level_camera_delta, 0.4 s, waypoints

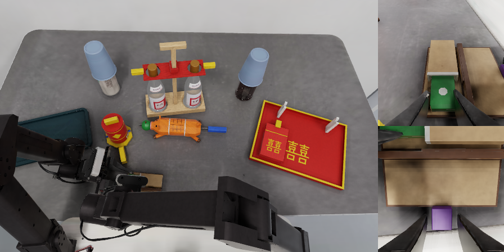R -123 731 100, 2 99 17, 100 0 -8, 32. L -165 732 196, 92 40 -6, -6 0 -100, 26. Camera 747, 3 89 46, 100 -3 0

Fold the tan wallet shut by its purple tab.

R500502500500500500488 L500500500500500500474
